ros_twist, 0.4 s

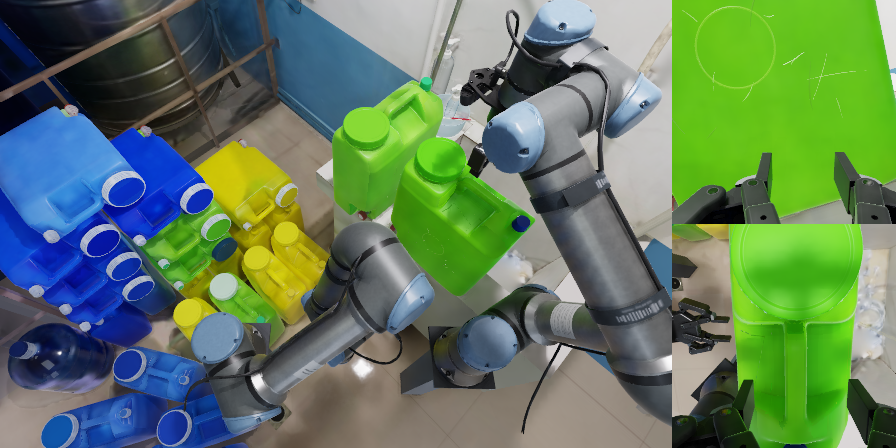R 311 -268 453, -1 0 -100, 69 -72 0, 65. L 184 -180 96, 64 -77 0, -73 -61 -30, 45. Camera -165 23 1082, 46 2 -89, 2 -100 -1

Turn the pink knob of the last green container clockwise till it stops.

finished: true
